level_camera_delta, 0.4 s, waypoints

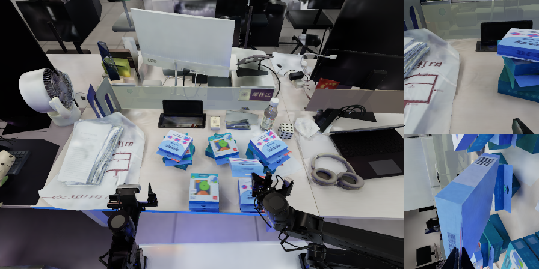R 171 660 349, -22 28 93, -4 95 -29, 2. L -255 716 340, -6 15 99, 100 7 5, 88. Camera 858, -1 77 63, 100 2 0

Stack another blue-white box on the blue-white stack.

R542538460494499498498 L500500500
